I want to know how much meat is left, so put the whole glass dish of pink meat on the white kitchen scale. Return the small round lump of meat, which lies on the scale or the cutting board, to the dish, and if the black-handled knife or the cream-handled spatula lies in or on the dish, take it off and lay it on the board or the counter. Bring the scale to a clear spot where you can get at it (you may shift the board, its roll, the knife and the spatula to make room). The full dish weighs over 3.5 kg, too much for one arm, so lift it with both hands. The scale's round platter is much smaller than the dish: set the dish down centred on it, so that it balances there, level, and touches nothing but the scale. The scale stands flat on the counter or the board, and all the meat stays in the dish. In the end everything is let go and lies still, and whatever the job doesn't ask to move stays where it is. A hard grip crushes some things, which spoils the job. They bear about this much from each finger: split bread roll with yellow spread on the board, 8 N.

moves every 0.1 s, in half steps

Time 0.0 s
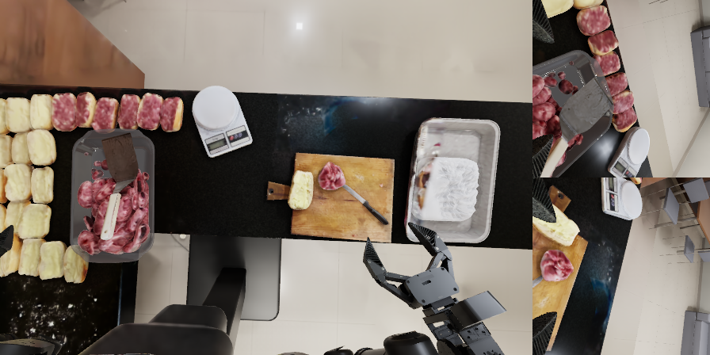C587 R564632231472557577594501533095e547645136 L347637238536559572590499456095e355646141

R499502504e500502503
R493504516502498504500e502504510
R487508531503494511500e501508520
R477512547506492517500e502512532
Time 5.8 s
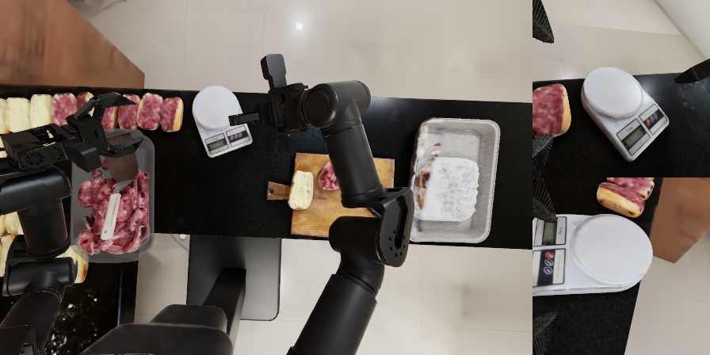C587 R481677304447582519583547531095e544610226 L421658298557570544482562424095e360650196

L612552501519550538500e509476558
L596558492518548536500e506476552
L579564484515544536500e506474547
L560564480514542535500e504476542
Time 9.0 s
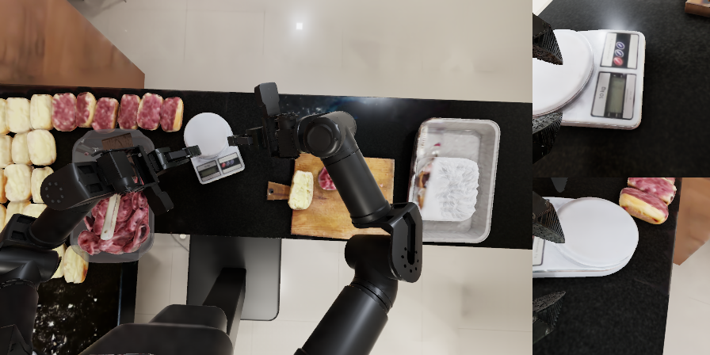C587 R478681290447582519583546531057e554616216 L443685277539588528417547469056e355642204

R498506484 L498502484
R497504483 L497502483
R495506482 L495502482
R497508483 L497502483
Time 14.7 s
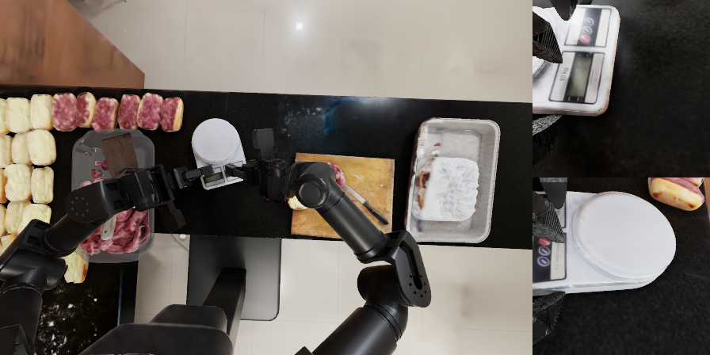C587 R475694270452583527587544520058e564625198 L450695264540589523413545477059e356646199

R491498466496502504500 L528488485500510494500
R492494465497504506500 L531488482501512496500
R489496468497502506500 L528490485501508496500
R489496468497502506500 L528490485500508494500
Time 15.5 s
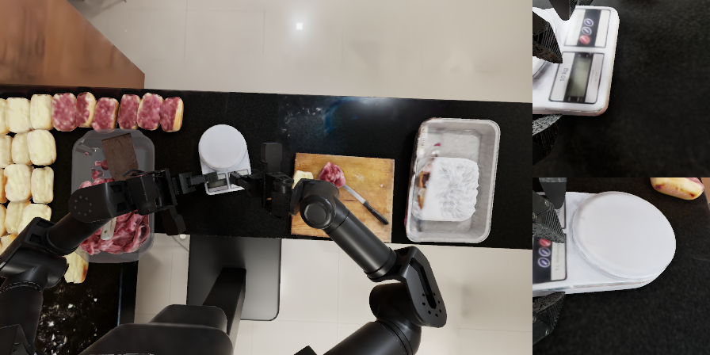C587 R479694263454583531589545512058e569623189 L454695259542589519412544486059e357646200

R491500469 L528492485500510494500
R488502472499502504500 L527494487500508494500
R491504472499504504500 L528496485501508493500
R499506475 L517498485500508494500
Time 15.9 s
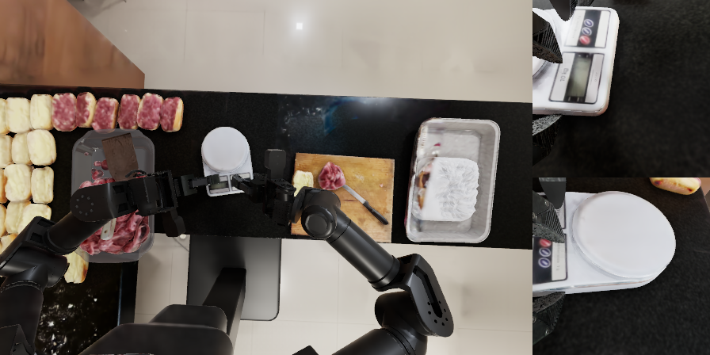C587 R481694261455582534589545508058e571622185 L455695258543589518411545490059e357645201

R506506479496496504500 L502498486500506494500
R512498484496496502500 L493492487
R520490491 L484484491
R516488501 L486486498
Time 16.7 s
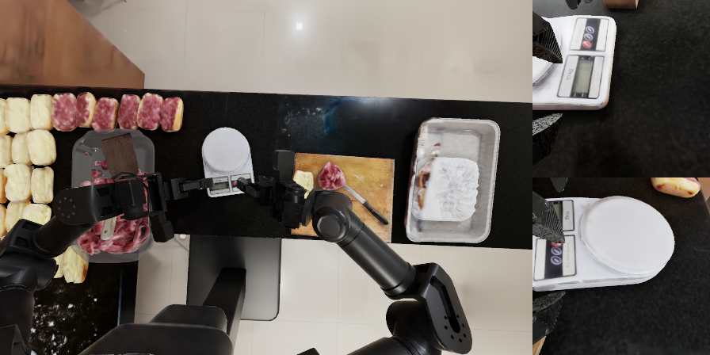C587 R485689258453583531588547509057e575616183 L452689255545588516412547491062e352643200

R510470504 L492472503500498500496
R509470503 L494470503500500500490
R506470503 L494468503503500500490
R506470503 L493468504
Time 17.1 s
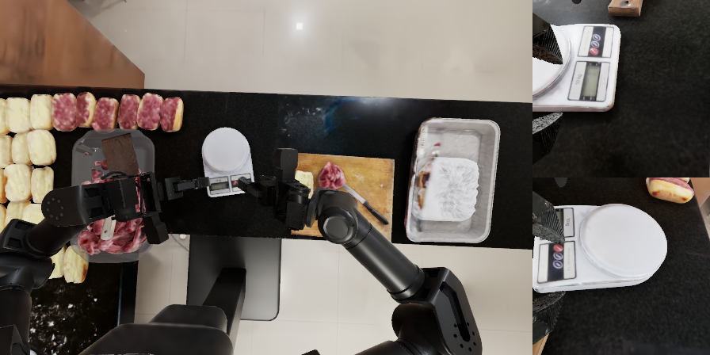C587 R486683258453583531588547508057e576613183 L450683255545588517412547491056e351641200

R509468503 L493470502
R506480503 L496480504
R503492503 L499490504
hold
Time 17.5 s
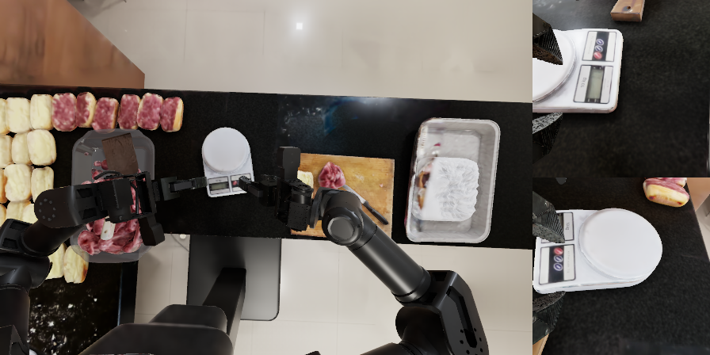C587 R487680259453583531588547509057e577611183 L450680256545588517412547491056e350640201

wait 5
L500500500497500500500e500498503
L499498499496498499500e496494504
L496498499493496496500e489488503
L493498496489494495500e482480505
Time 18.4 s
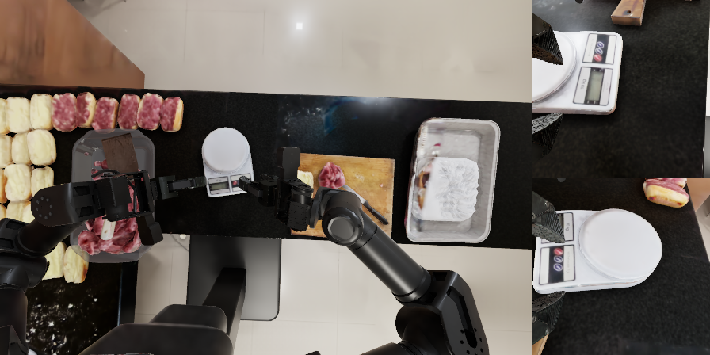C587 R487680259453583531588547509057e577611183 L450679255547587515414549488056e349638202

L489494500484490493500e478472509
L483494503481488493500e472466509
L476492508479484494500e469460509
L469490512476478494500e465454505
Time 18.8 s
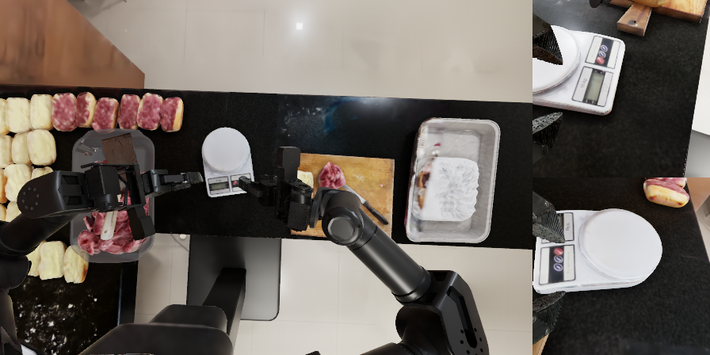C587 R487680259453583531588547509057e577611183 L447677255551586507419551472056e343631203

L461490518474472492500e462450502
L454490525474466492500e460444498
L443490534473462494500e459440494
L432488540473456494500e460436490
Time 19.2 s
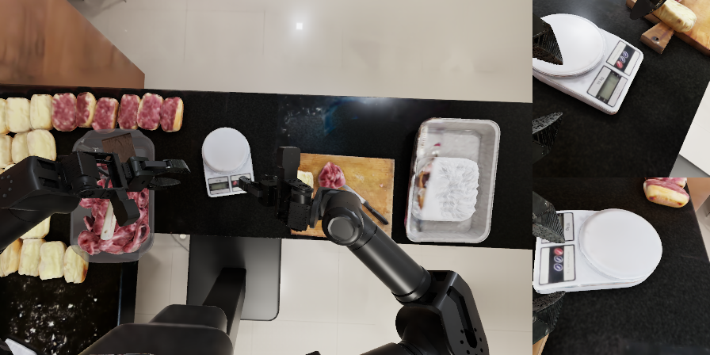C587 R487680259453583531588547509057e577611183 L438674260556583504433548443056e335620202

L418488549472450495500e458434483
L404490552472444495500e461432477
L390492558473438497500e462432470
L373494556474434498500e464432463
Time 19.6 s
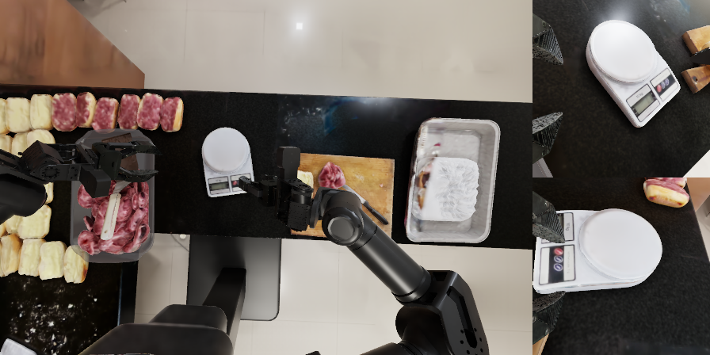C587 R487680259453583531588547509057e577611183 L418672271557581510466535413056e328607197

L361492551474430498500e468434456
L346494541474426498500e470436447
L337496527476424499500e473442441
L331498510476422499500e478448436
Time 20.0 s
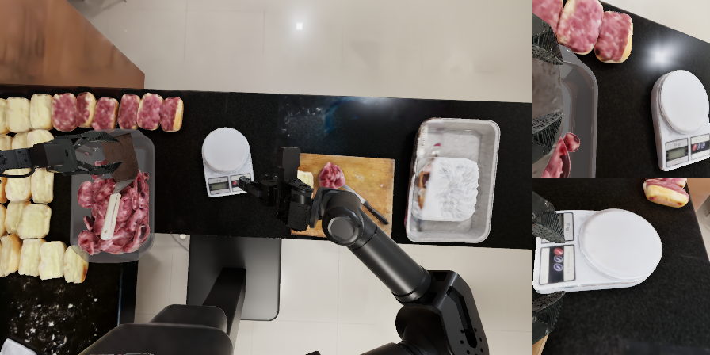C587 R487680258453583531588547509057e577611183 L388671277550583524518517403056e322595186

L333498491476424496500e482454431
L335500471476424496500e487460427
L344504449474426495500e491466425
L362504430474430492500e495474424
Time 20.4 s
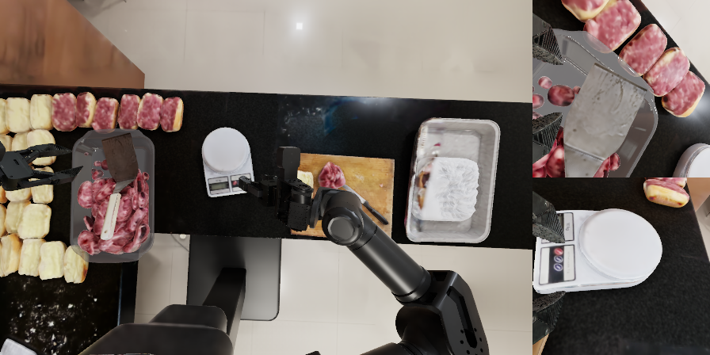C587 R487680258453583531588547509057e577611183 L356672270538587532566498425056e320587172

L382506418474434489500e501480424
L404506409476438488500e504486426
L424508403476444485500e506492429
L445506401477450484500e509498432
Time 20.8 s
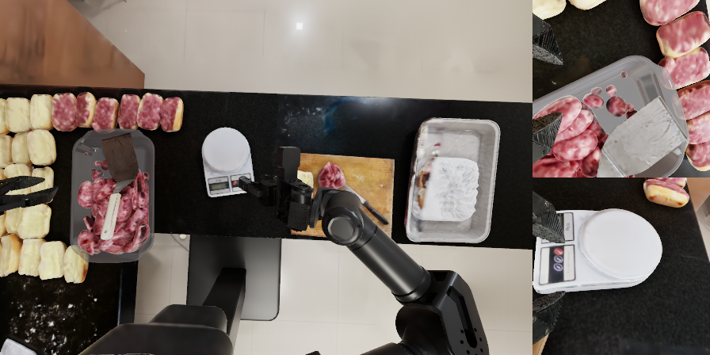C587 R487680258453583531588547509057e577611183 L338674250533589530590480461056e320584158

L465506406478454482500e511502436
L483504413480460481500e513506443
L495504421482466481500e511508450
L504502432485472483500e511508456
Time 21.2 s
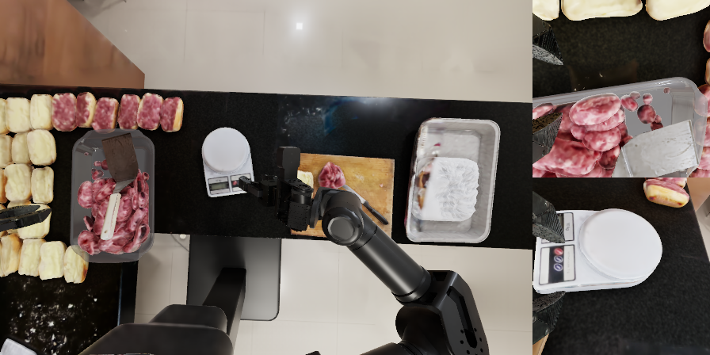C587 R487680258453583531588547509057e577611183 L336675233537589527593465489056e322585147

L508500442487478485500e512508464
L510498454491484486500e509508473
L508500469493488490500e506506479
L507500481496492493500e505504489
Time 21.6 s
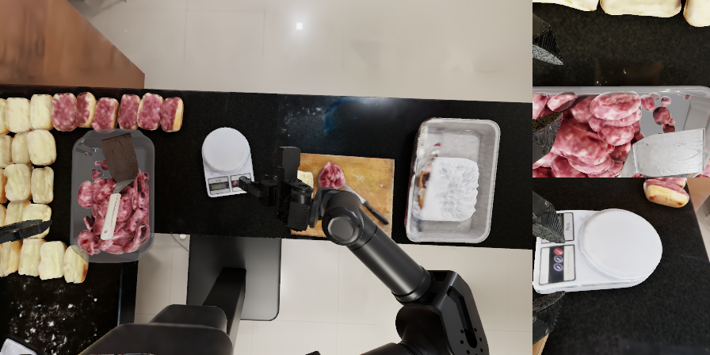C587 R487680258453583531588547509057e577611183 L337675225541588525591458501056e324586142

L504500493e503502494
hold
hold
hold
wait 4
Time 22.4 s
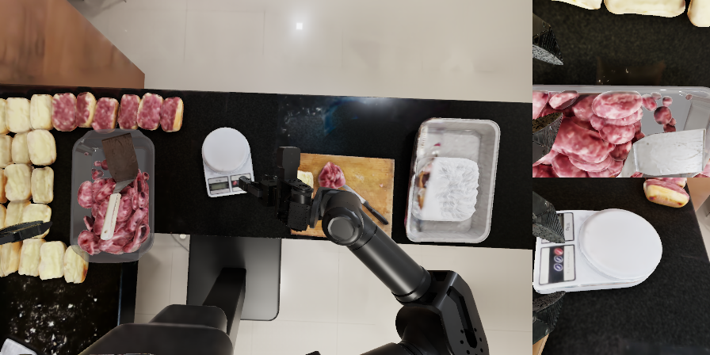C587 R487680258453583531588547509057e576612183 L338675224542587525590456502056e324586141

R490500505500502503500e496506504
R461498515499504507500e486522520
R417496526496506513500e466546545
R375492533493508516500e445560569
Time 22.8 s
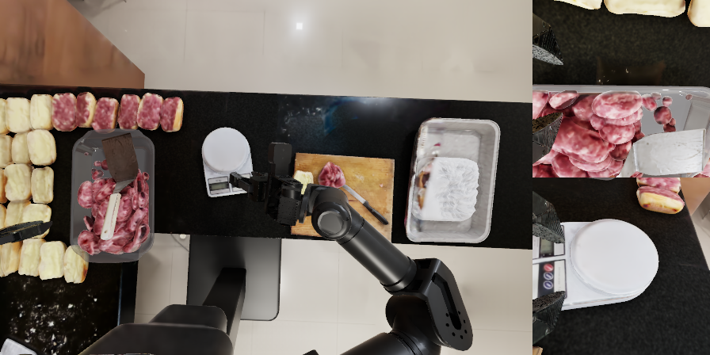C587 R477680262450581532586551504057e572617189 L338675224542587525590456502056e324586141

R342488527489506517500e425564588
R318482512486500515500e404558605
R307478494486494506500e387544614
R308478470486490498500e373524614
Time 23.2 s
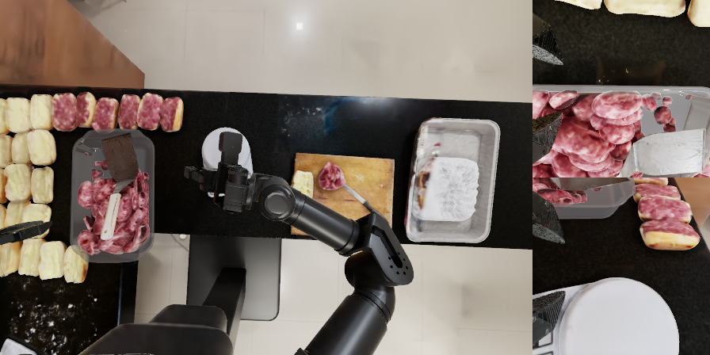C587 R443678263447581523583555496057e553627208 L338675224542587525590456502056e324586141

R322478453487486493500e370506606
R348482439490484488500e375490588
R382488441494484483500e389482571
R415492450498486484500e411480551
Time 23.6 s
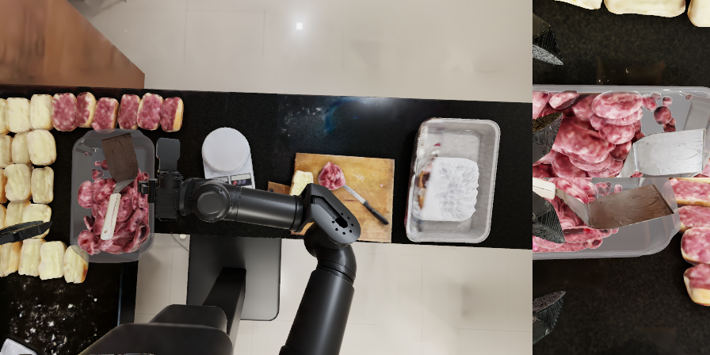C587 R417677252454588512589547500057e531626224 L338675224542587525590456502056e324586141

R451496470501492490500e446484528
R480498489e478492512
R496498499
hold
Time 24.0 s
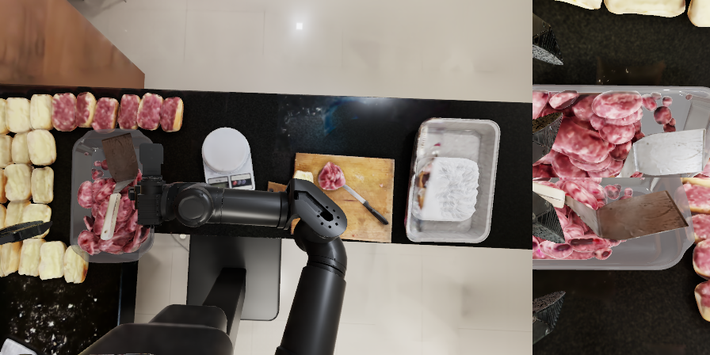C587 R413676249456589511590544503057e526624227 L338675224542587525590456502056e324586141

hold
hold
R493508499500502500468 L504510504500500500468
R490518496500500500468 L507520507500500500468
R488526492499500501475 L512526508500502500475
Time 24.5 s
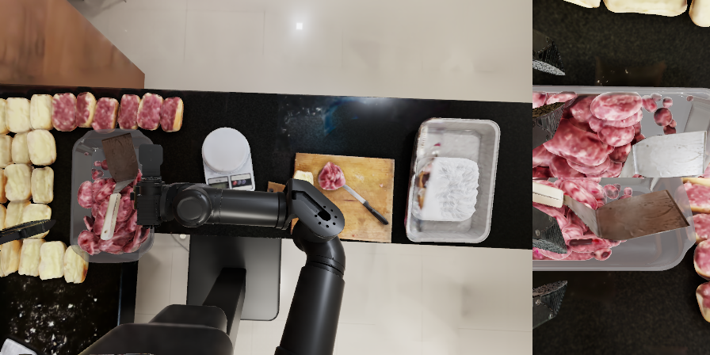C587 R411678249456589512590544503030e525625227 L339677225542587525590456503030e324587142

R490526493499500501491 L513528510500502500490
R491520495e493496504 L510520507
R491518497e492492506 L509518505
R492518503 L510518507
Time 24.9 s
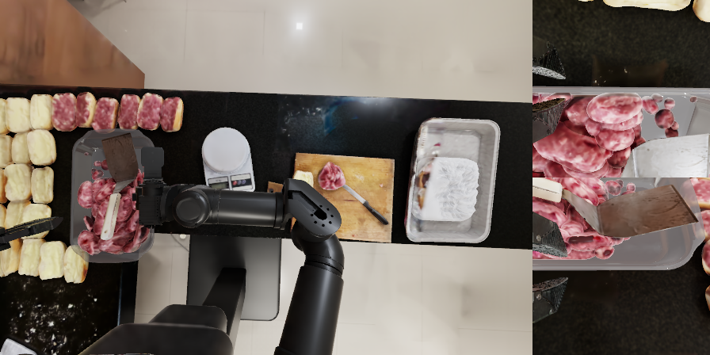C587 R410682248456589511590544502025e524625227 L340681226542587525590456502024e324588143

R492518503 L513520507
R492516500 L510518507
R490516499 L510516507
R491516497 L509516505
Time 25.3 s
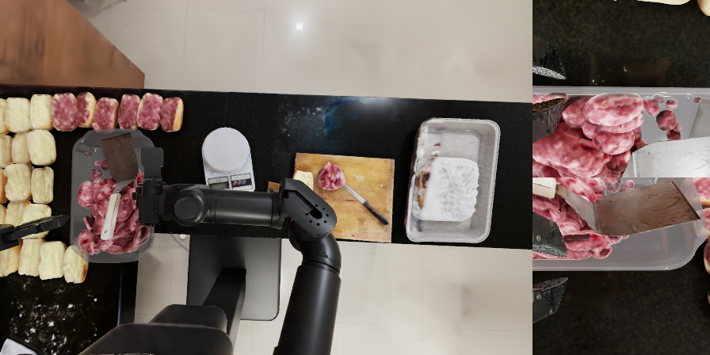C587 R408685248456589511590544502025e522626227 L342685227542587525590456502024e323588145

R493514499 L509514505
R493514499 L507512504
R494512500 L506510505
R496512499 L506510505
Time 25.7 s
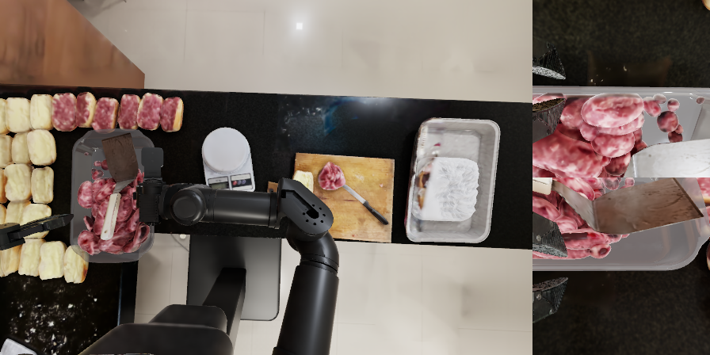C587 R407687249456589511590544502025e521626227 L343687227542587525590456502024e323589146

R496510499 L506510505
R494510497 L504508504
R494508497 L504508504
R496508499 L504506504
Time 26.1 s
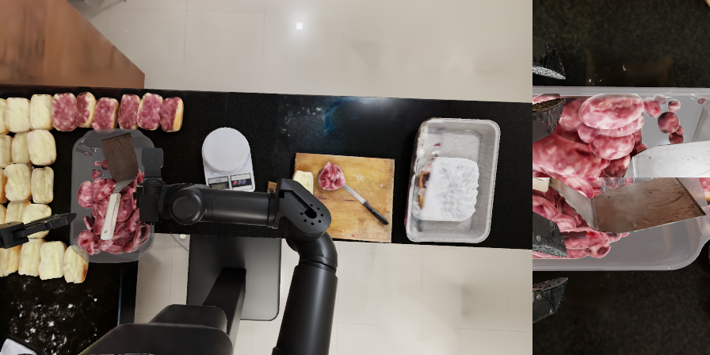C587 R406689249456589511590544502025e520627227 L344689228542587525590456502024e322589147

R496508499 L504506504
R496506499 L504506504
R496506499e495494506 L504506504
R497506500e496492504 L503504503
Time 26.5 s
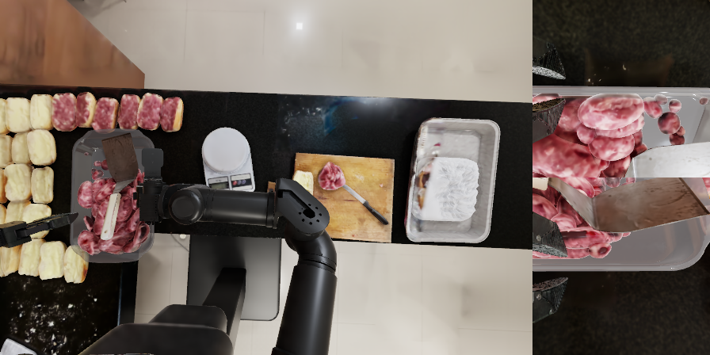C587 R406690248456589511590544502025e520627227 L345690228542587525590456502024e322589147

R499504501 L503504503
R499504501 L502504504
R496504502 L504506504
R496506502 L504506504
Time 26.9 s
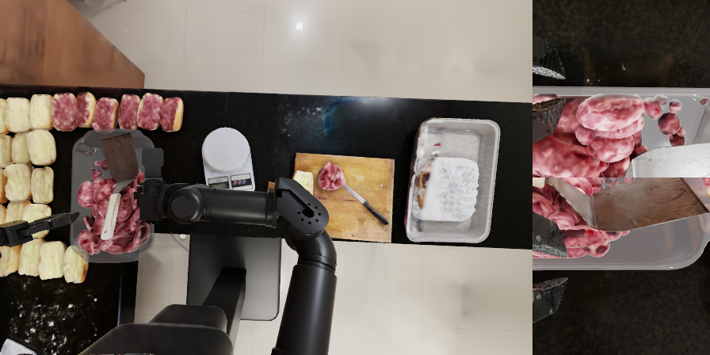C587 R406690249456589511590544502025e519626227 L345691228542587525590456502024e322590148

R496504499 L503504503
R497504500 L503504503
R497506500 L504504504
R497506500 L504504504
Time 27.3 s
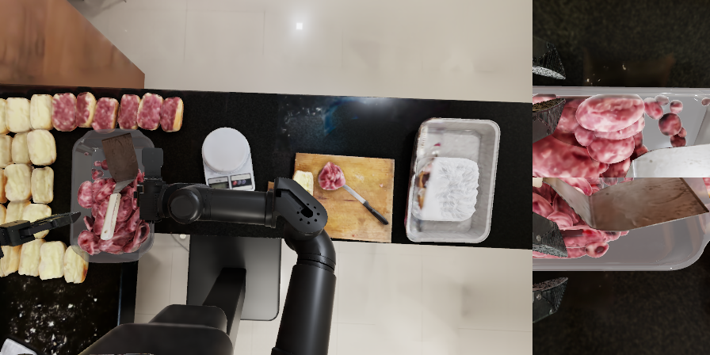C587 R405691249456589511590544502025e519626228 L345691229542587525590456502024e322590148

R497504497 L502502504
R499502499
hold
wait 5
R499500499500500500475 L500500500500500500476
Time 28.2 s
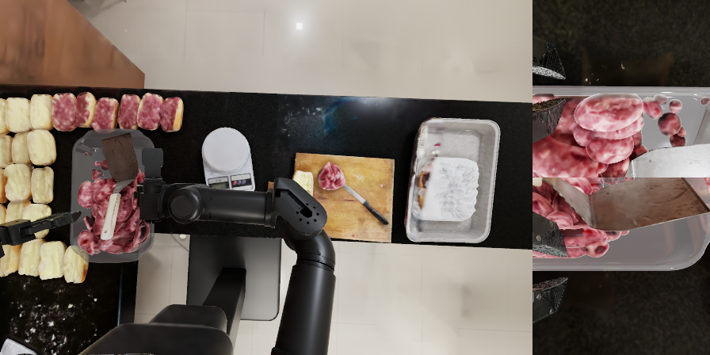C587 R405691249456589511590544502021e519626227 L345692229542587525590456502020e322590148

R499500499500500500475 L500500500500500500476
R500500500500500500484 L500500500500500500484
R501502501500500497495 L497502500500500503494
R501502501500500497495 L497502500500500503494
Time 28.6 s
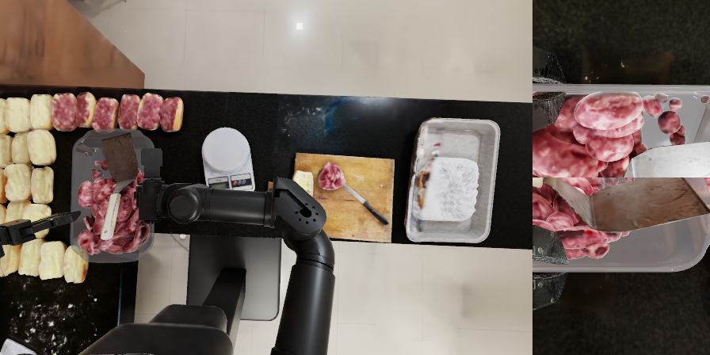C587 R405691249456589511590544502007e518626228 L346691229543587525590456502007e322590148

R500502500500500500495 L497502500499500501494
hold
hold
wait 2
R503490500 L499490499
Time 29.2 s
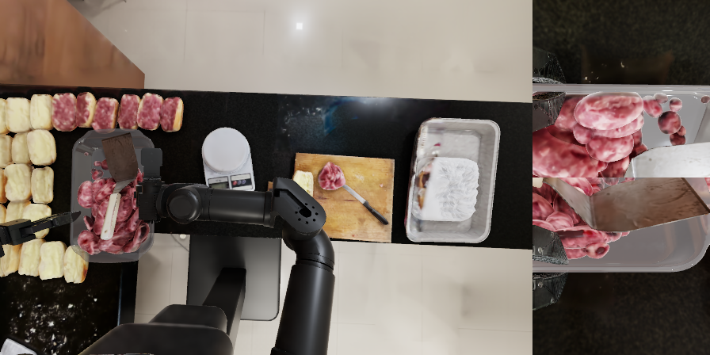C587 R405691249456589511590544502007e518626228 L346691229542587525590456502007e322590149

R503478500 L500478500
R504468501 L500468503
R500500500500500500494 L500500500500500500494
R500500500500500500494 L500500500500500500494
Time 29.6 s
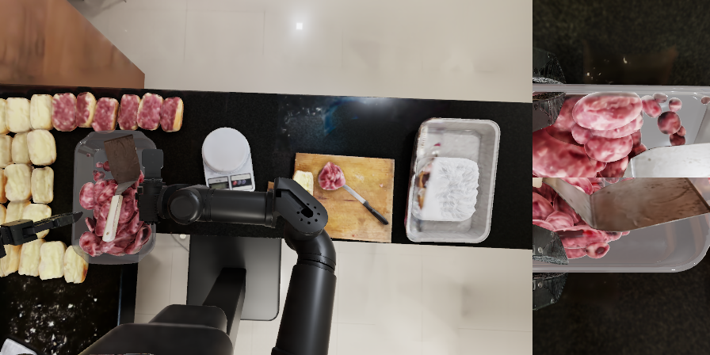C587 R406691248457590510590543502007e519626228 L347691229543587523589455502007e322590149

R499496499 L496508493
R500496497 L497508494
R499496499 L498506496
R499496499 L498506496
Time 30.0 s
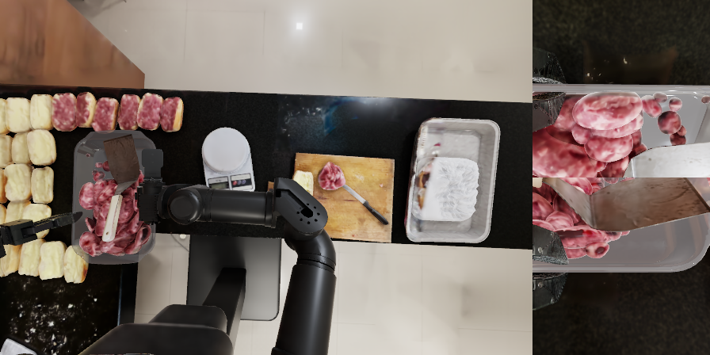C587 R406691248457590510590543502007e519626228 L347691229543587523589455502007e322590149

R499496499 L498506496
R499494499 L498504496
R499492499 L497502494
R499488499 L497498494
R497484500 L497496494
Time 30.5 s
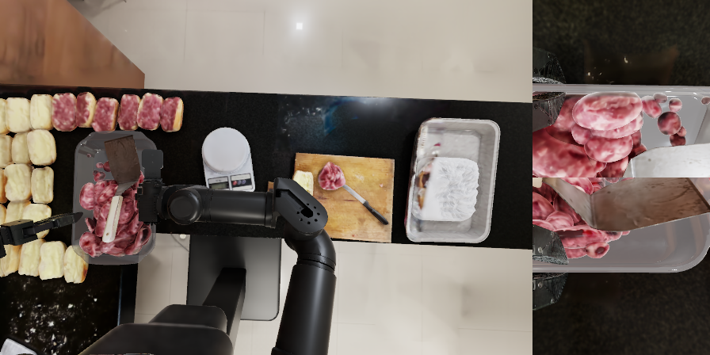C587 R407691247458590509591542502007e519626228 L348691228543587523589455502007e322590149

R496480504 L497490497
R495474509 L494484500
R495468511 L494476503
R493462516 L495472509
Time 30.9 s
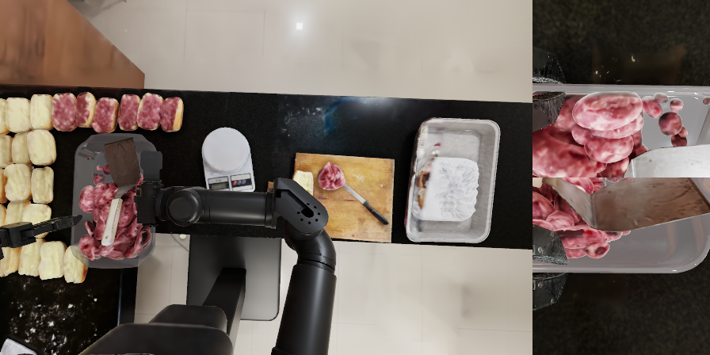C587 R407690245459591507591541502007e519626228 L348690226543588520589455502007e322590149

R494456521504502504494 L495466514
R494454521504502504494 L495464514
R496452521504502504494 L496462516
R499450524506502505494 L499462518
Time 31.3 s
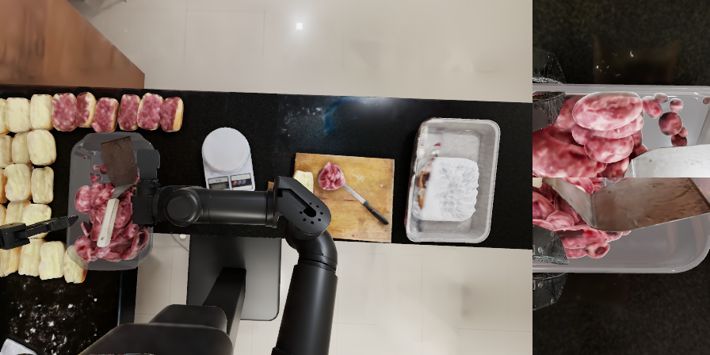C587 R408685245459591507591541501007e520624229 L349685226543588520589455503007e322589148

R502450524507502504494 L502460518
R504450525506502503494 L503460520
R499462521504502504494e507472513 L499472516
R502464524506502505494e513470512 L502474518
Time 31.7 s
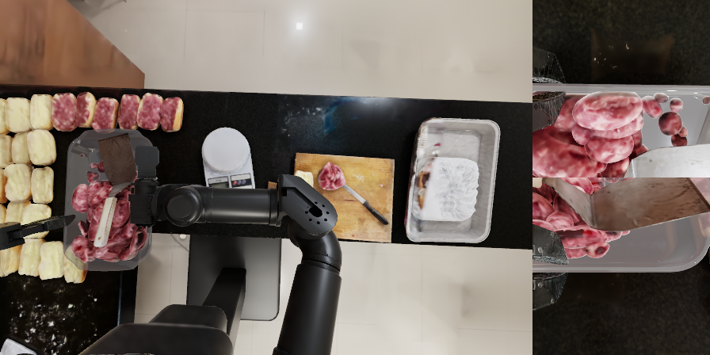C587 R409680246459591507591541501007e522621230 L350681227543588520590455503007e322588147

R508460524506500503494 L508470518
R505464524506500503494 L505472518
R506468525504502504494 L508474521
R515468525504502504494 L515474522
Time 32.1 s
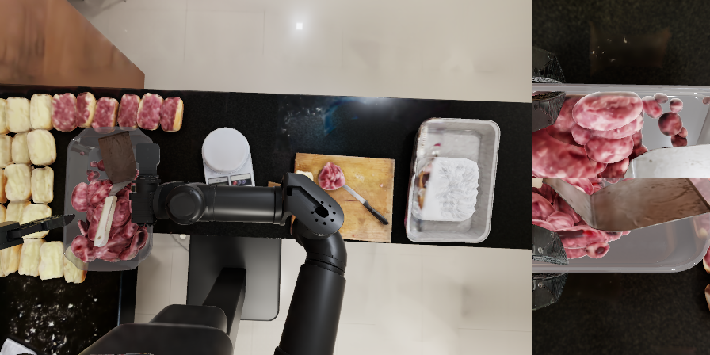C587 R411677247459591507591541501007e524619231 L352678228543588520590456503007e322588148

R511470524506502503494 L510478521
R502474521506500503494 L502482518
R495480517504500504494 L496488513
R495480517 L496488513
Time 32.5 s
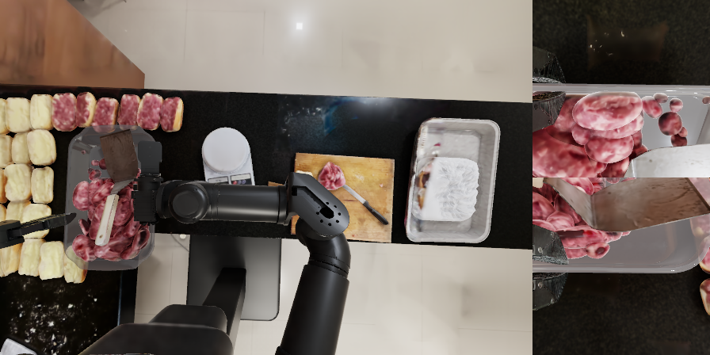C587 R413676248459591508591541502007e525618231 L354677229543588520590455503007e322588148

R495480517504502504494 L496488513
R495480517504502504494 L496488513
R496484513 L496492510
R497490509 L497496506
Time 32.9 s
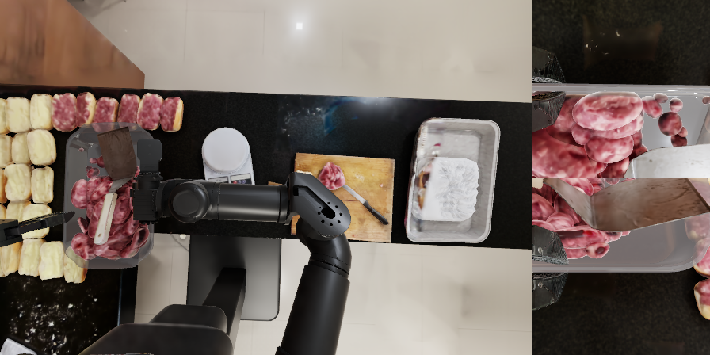C587 R413674250458590509591542502007e526618231 L354676230543588522590456502007e322588148

R496494504 L497498503
R497496503
R497496503
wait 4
R503500503 L503500500
R507500504 L506500503
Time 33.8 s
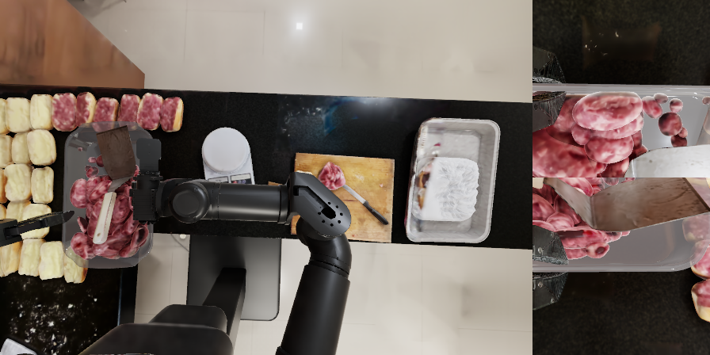C587 R413674250457590510590543502007e526617231 L354675231543588522590456502007e322588148

R516500507 L514500505
R521502509 L521500509
R527502509 L526500511
R529502511 L529500511
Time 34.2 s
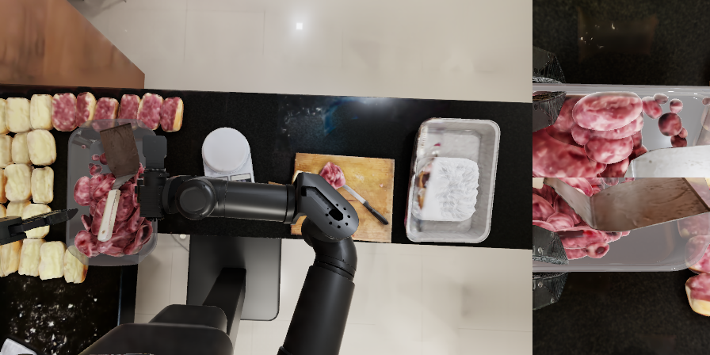C587 R416673252457590510590543502007e529617230 L357675233543588523590456503007e322588150

R526502508 L523502508
R526504508 L524502509
R529504508 L529502508
R531504510 L531502510
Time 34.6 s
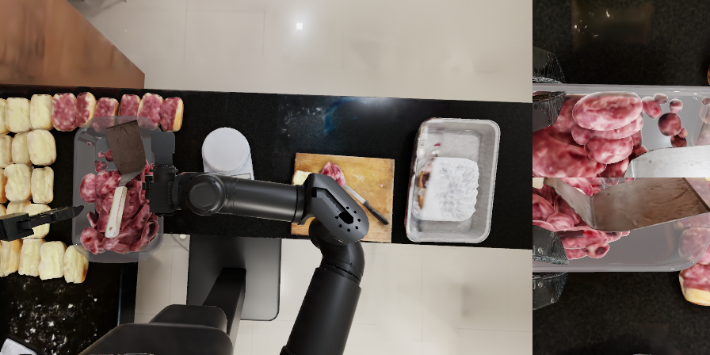C587 R421673254457590510590543502007e533616229 L362675235542588523590456503007e321588152

R523504508 L523502505
R523504508 L523504505
R529504508 L527504506
R533504512 L533502509
